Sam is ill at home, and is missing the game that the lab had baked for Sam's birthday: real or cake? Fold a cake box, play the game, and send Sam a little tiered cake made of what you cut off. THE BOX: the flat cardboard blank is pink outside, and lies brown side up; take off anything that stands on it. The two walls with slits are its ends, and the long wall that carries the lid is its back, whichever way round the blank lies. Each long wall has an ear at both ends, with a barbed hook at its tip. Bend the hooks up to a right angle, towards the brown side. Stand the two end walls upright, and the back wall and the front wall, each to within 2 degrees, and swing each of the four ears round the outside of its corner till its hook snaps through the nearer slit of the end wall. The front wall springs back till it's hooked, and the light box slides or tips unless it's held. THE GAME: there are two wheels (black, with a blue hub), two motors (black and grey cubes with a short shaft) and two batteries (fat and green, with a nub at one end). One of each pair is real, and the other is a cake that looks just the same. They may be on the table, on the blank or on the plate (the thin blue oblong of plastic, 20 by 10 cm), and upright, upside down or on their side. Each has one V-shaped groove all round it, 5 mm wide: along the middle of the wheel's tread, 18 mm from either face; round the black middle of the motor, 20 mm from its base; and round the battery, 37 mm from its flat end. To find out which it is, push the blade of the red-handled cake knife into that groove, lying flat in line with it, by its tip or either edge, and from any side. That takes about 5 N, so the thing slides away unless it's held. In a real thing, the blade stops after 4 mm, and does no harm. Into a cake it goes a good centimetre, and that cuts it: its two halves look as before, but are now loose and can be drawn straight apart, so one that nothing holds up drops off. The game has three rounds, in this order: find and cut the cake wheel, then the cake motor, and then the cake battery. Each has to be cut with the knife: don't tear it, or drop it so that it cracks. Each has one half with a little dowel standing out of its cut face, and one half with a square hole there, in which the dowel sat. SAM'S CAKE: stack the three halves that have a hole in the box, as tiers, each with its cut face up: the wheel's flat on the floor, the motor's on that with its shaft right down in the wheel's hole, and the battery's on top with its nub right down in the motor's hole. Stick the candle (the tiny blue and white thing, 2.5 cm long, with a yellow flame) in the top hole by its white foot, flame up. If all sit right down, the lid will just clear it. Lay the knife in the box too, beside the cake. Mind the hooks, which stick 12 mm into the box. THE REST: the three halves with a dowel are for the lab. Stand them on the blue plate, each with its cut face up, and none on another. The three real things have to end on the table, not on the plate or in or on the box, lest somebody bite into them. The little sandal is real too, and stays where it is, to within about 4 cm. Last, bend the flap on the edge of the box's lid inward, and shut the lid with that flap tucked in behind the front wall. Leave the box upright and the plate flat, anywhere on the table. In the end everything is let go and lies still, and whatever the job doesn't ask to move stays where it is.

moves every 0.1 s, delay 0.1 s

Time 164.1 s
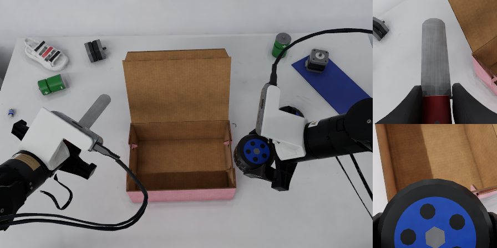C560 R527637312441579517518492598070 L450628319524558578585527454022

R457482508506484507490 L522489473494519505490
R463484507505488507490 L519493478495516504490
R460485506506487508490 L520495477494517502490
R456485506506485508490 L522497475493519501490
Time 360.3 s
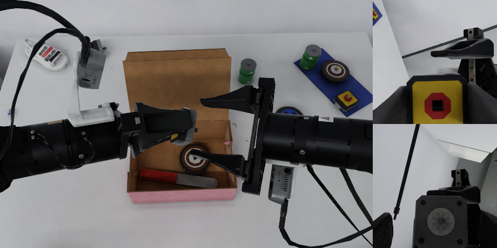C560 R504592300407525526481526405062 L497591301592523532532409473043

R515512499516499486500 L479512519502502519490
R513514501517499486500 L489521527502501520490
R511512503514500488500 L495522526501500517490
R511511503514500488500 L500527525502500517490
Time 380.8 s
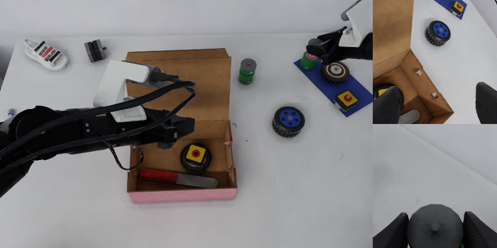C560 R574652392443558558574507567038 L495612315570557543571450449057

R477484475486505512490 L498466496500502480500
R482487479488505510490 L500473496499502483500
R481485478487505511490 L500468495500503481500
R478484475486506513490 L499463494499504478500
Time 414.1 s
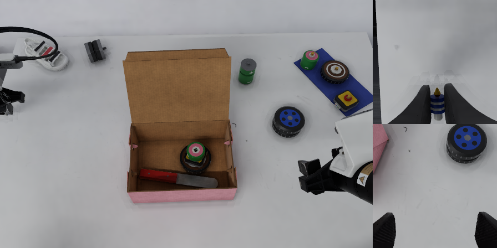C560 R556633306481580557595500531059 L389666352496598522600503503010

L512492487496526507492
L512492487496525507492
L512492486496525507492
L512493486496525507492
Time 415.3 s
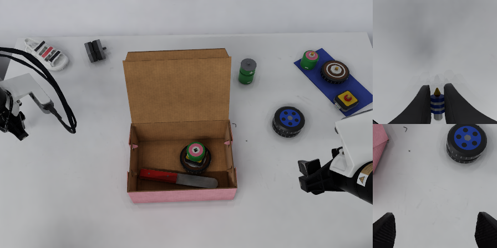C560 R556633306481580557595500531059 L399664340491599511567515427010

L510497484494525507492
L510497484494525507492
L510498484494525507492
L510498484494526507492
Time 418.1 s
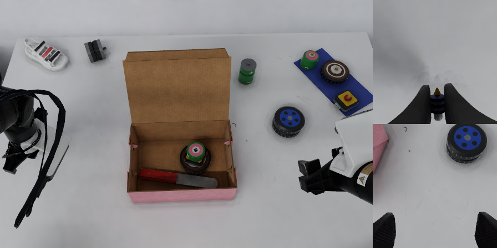C560 R556633306481580557595500531059 L410666326476597508476502403010

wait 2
L500503499
L499506499
L499508500
L500509501
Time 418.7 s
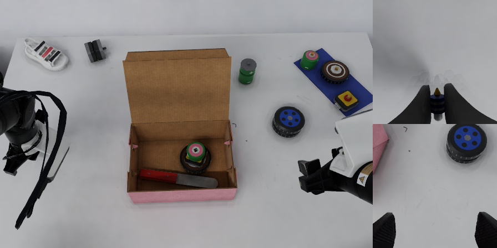C560 R556633306481580557595500531059 L410667325475597506476500403010

L500508502
L500506502
L500504502
L500504501
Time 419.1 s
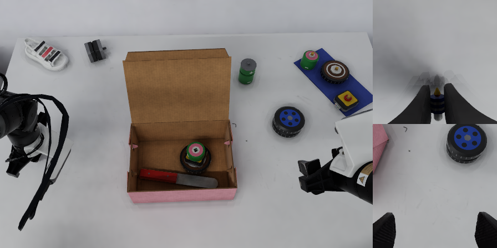C560 R556633306481580557595500531059 L410670325475597506476500403010

L500503501
L500501502
L500500502
L499499502
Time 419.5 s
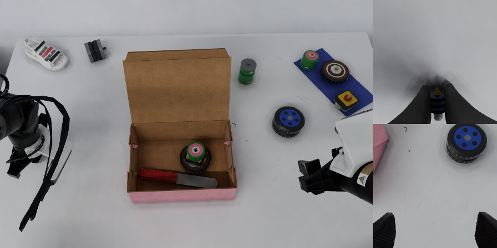C560 R556633306481580557595500531059 L410671325475597506476500403010

L498498503
L497497503
L497497503501501499517
L498497503501501499517
L499497503501501499512
L500497503
L500497503
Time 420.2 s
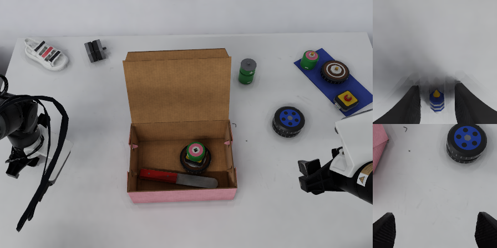C560 R556633306481580557595500531059 L410671325475597506475500403025

L500497503
L500497503
L500498503
L500498502
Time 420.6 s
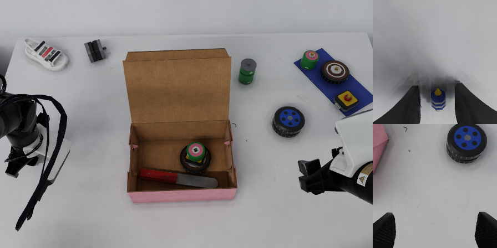C560 R556633306481580557595500531059 L409671325476597507475500403025

hold
L501488500
L503478499
L504470497
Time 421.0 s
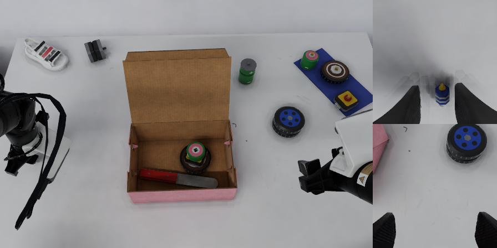C560 R556633306481580557595500531059 L410668326476597509475502403025

L505468494
L506477493500499508500
L508487493501499515500
L507494493503499520505
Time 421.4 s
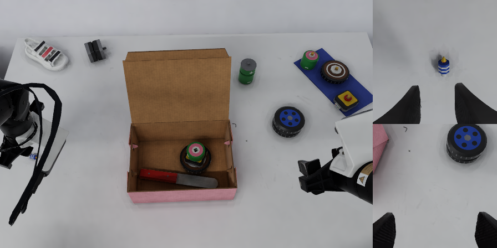C560 R556633306481580557595500531059 L412659327473596511475504403025

L504496491503499523505
L502495491503499524500
L501494492504498525500
L497496493502498519500
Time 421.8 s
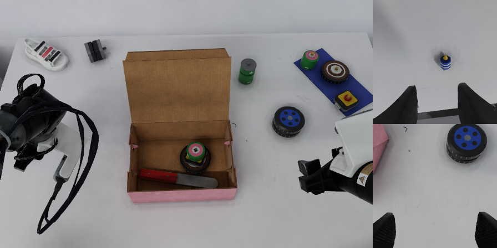C560 R556633306481580557595500531059 L416657326454587516474504403030

L494499494499499512500
L492501494497500508500
L491501493496500507500
L491501493496500507500
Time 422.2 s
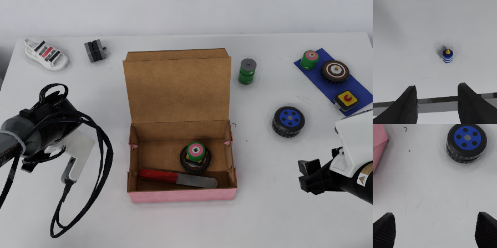C560 R556633306481580557595500531059 L417656326447583519475506403030

L492502493496500507500
L493502494497500505500
L496501496498500503500
L498500498
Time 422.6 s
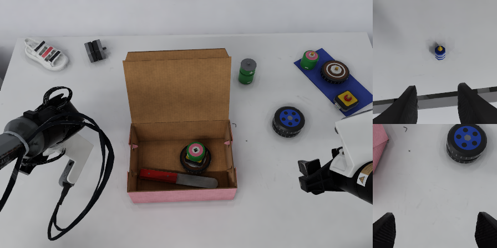C560 R556633306481580557595500531059 L415656324443581517475502403030

hold
hold
hold
hold
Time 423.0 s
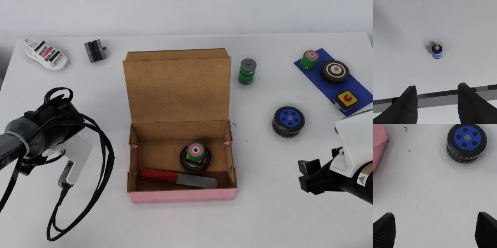C560 R556633306481580557595500531059 L415656324442580516475501403030

L496510501
L491520502
L489525503
L490524505
L492520505
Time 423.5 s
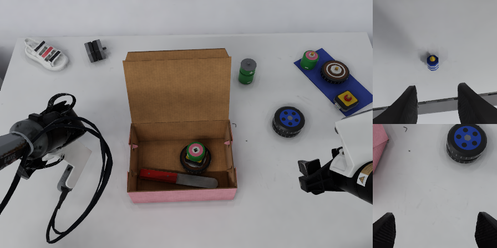C560 R556633306481580557595500531059 L412662324441580515475500403030

L496513504
L497510503
L497509503
L496510502
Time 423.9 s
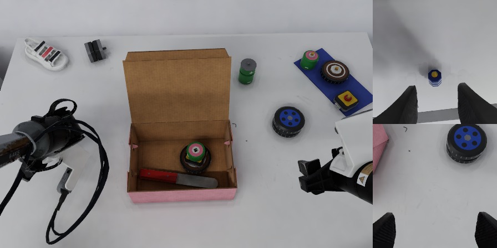C560 R556633306481580557595500531059 L410666325441580516474500403030

L496510502
L496510502
L496509502
L497508502
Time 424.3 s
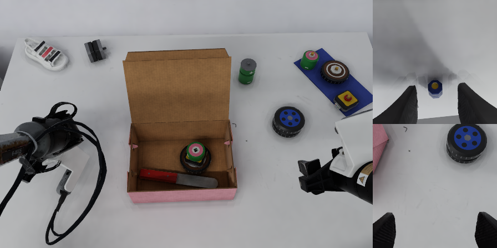C560 R556633306481580557595500531059 L409669325441580516474500403030

L498505501
L500503501
hold
hold
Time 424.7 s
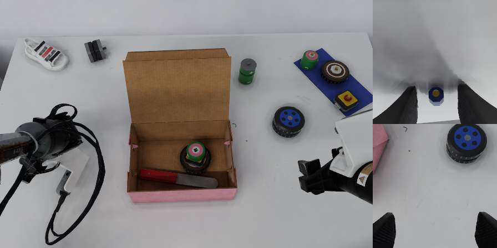C560 R556633306481580557595500531059 L408671325442580516474500403030

hold
hold
hold
hold
hold
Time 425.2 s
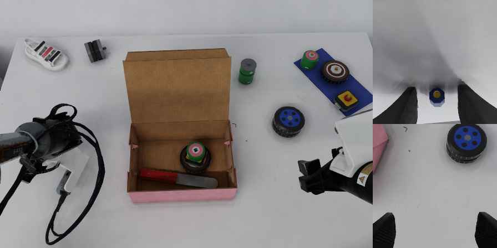C560 R556633306481580557595500531059 L408671325442580516474501403030

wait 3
L500500499500499500470
L500500499500499500470
L501500499500499500485
L501500499500499500492
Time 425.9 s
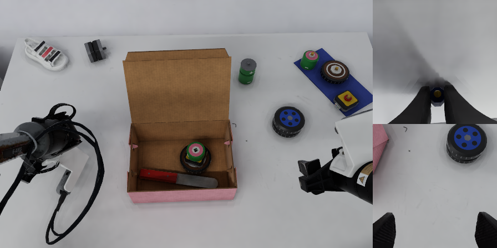C560 R556633306481580557595500531059 L408671325442580516474501403010

L500500499500499500492
L500500499500499500492
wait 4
L500492499
L499484500
L499477500
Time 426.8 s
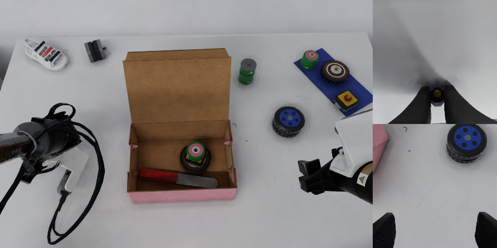C560 R556633306481580557595500531059 L409670325443581515476502403010

L498471502
L504474503504499495492
L509478503507497489492
L514481504510495484492
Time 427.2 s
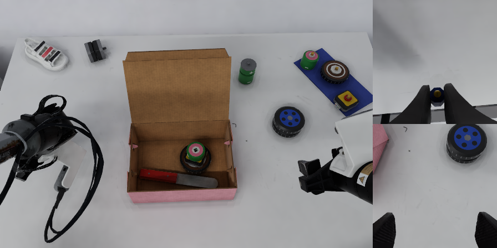C560 R556633306481580557595500531059 L410664324445582515479504402010

L517483507512495482492
L520484510514495481492
L522484511515495480492
L524484511516496479492
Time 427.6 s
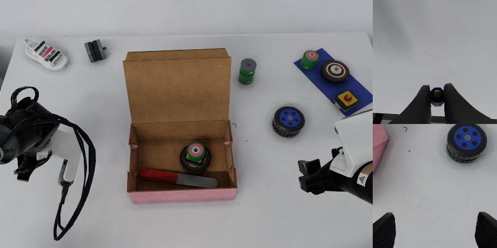C560 R556633306481580557595500531059 L414659323460590519491517402010

L525484511516496479492
L526485510515496479492
L527485511516496479492
L529485512517496479492
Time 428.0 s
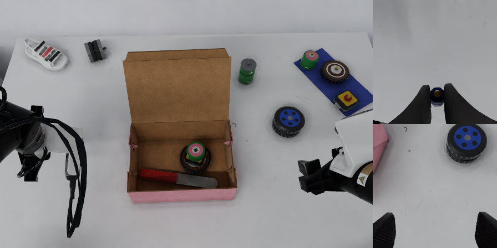C560 R556633306481580557595500531059 L421655322478594527506528404009

L530484513518496478492
L532483515518495478492
L533483516519494478492
L533482516519494478492
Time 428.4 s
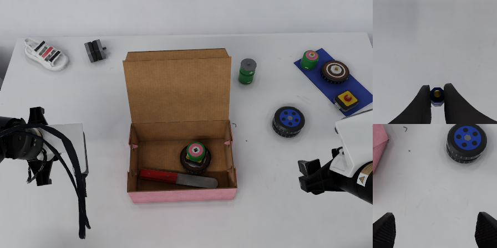C560 R556633306481580557595500531059 L430652321498593536520536409009

L534481517519493478492
L536480517518492478492
L537480518518491478492
L541480517517491478492
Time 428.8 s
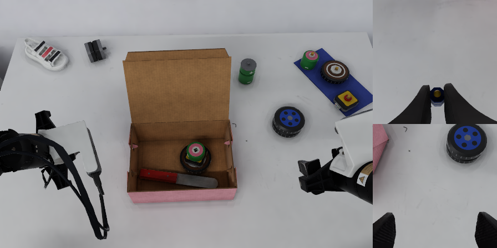C560 R556633306481580557595500531059 L441650320516587547536539415009

L542480517516490478492
L529482517514491484492
L528484517512490486492
L531484517510490486492
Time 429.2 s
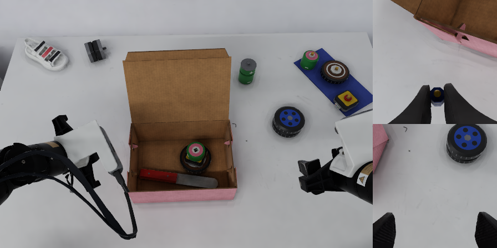C560 R556633306481580557595500531059 L455648320531578555549536421009

L533484516509489485492
L535487516507487484492
L537490516505486485492
L538490516504486485492
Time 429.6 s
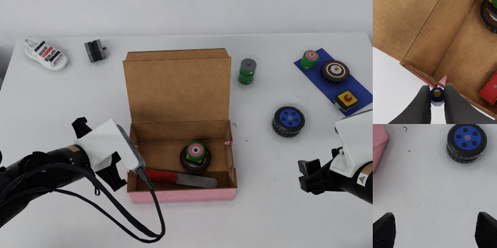C560 R556633306481580557595500531059 L468646320539571558559530425010

L524489517505488489492
L525488518505487489492
L531489519504486488492
L535489518504486487492
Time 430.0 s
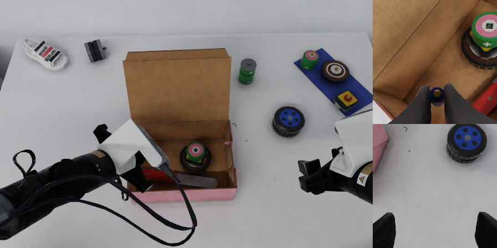C560 R556633306481580557595500531059 L479648319542569559568519429010

L537490518504484486492
L538491518504484486492
L536491518504484487492
L524487518506487491492
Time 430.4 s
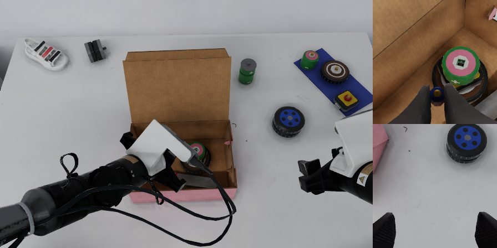C560 R556633306481580557595500531059 L493651319544567560577506436010

L519486518506488493492
L517487518507488494492
L517487517507489495492
L511486517508490496492
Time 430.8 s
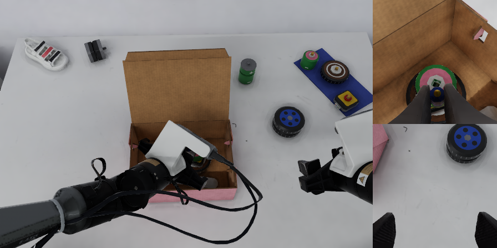C560 R556633306481580557595500531059 L501653319543566561583499444010

L504488517508492497492
L500490517509494498492
L499490517510495499492
L499490516510496499492
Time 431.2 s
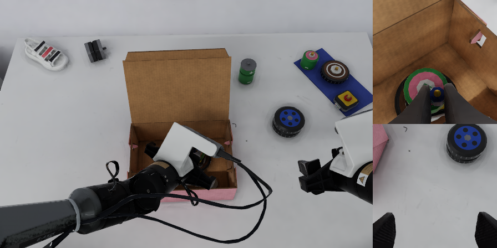C560 R556633306481580557595500531059 L503655320542566563585495448010

L499491515510497500492
L498492515510497500492
L498493514510497500492
L497493513509497501492
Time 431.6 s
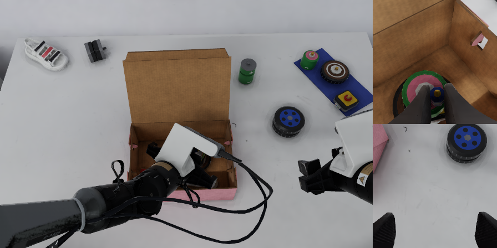C560 R556633306481580557595500531059 L504656321542565564586495449010

L496493513508498501492
L496493512508498501492
L496493512508498501492
L496493512508497501492
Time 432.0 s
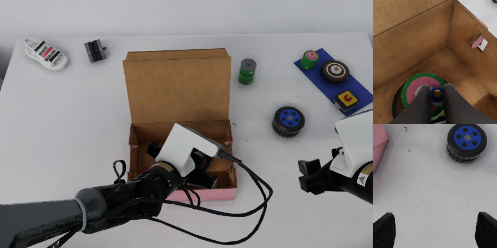C560 R556633306481580557595500531059 L504656321542564564586495448010

L496493512508497502492
L496493511507497501492
L496493509506498501492
L497493507504498500492
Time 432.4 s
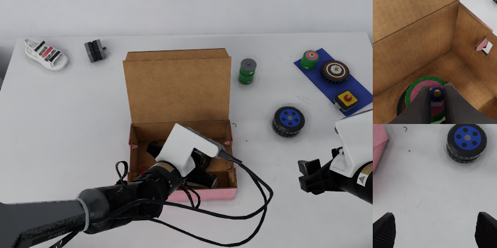C560 R556633306481580557595500531059 L503656322541562567586498449010

L499494504503499499492
L500494503
L501494502
L502495502
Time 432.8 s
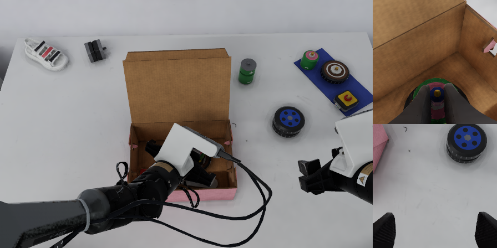C560 R556633306481580557595500531059 L502656323540561569587500450010

L502495501
L502495501
L502496501
L501496501
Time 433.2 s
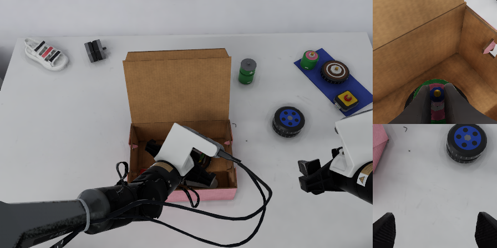C560 R556633306481580557595500531059 L503656323540561569587500450010

L501496501
L501497501
L501498501
hold
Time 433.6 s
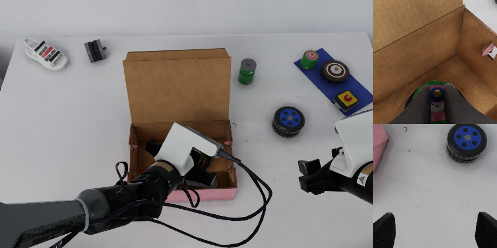C560 R556633306481580557595500531059 L503655323540560569586500450010

hold
L499499500
L497500500
L497501500
L497502500
L497504499
L497506499
